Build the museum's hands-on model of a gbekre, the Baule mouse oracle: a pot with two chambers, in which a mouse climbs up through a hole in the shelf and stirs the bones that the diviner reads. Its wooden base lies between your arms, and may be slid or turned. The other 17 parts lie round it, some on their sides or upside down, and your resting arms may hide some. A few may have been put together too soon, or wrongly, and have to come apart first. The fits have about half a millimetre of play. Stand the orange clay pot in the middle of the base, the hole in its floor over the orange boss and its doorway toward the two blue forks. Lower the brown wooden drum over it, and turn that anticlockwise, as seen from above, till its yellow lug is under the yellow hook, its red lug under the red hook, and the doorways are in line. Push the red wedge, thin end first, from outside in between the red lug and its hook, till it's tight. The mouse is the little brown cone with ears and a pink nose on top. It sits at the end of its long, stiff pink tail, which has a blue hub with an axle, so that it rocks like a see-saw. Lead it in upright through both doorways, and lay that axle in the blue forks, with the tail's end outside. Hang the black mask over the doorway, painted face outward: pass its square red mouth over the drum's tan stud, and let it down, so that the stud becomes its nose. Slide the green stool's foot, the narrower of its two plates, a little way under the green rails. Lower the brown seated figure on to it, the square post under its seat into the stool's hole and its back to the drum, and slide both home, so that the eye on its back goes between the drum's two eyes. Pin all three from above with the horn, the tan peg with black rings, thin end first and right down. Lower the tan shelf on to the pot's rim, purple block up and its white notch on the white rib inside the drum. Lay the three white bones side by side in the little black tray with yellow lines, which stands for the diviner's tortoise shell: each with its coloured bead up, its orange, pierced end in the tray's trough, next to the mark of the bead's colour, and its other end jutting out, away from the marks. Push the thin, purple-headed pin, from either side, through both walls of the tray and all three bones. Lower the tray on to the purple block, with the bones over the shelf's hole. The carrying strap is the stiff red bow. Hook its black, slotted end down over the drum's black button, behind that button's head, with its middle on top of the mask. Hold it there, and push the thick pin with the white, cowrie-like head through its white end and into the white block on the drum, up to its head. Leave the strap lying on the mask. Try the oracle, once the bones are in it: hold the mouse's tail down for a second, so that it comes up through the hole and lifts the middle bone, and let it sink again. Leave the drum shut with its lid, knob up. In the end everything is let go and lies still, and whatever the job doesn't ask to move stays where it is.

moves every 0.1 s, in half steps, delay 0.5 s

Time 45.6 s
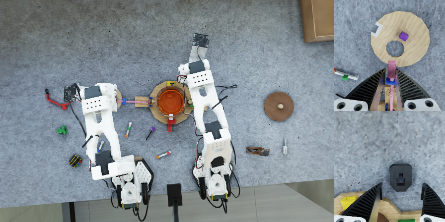C589 R513669274501600499599499487039 L458662262503600497503503600008

L499496506
L499494506
L500494504
L499496506
L502496504
L502496504
L500496504
L504498502504500500493
L508498501506498501493
L516502502
L522504505
L526502503
L528498503
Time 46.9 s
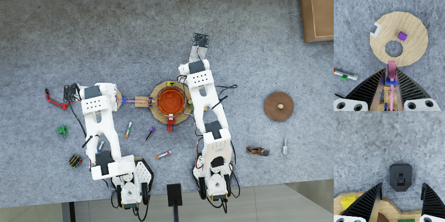C589 R513669274501600499599499487039 L458662262503600497503503600008

L528496503
L530496503
L528496499
L529494495498502500493
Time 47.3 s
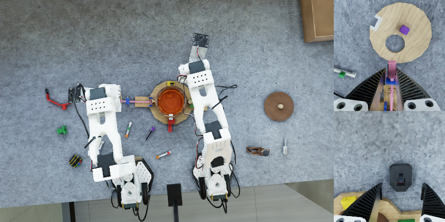C589 R513669274501600499599499487039 L461663262503600498502502600008

L528490499500502500493
L527488507
L527488509
L529490507
